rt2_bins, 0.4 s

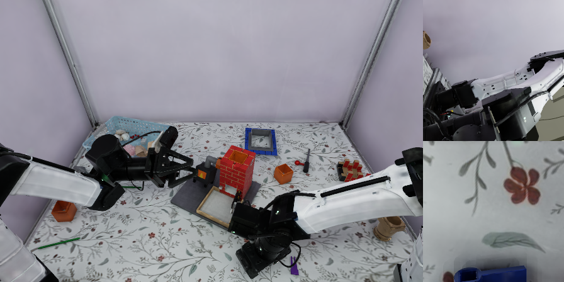R 118 -97 19, 14 8 -99, 52 -86 0, 77. L 223 76 256, -7 -99 10, -36 12 93, 61. Camera -184 17 678, 77 1 -64, 1 -100 -1

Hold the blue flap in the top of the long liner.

0 128 127 127 127 129 128 45 128 128 128 128 128 128 87
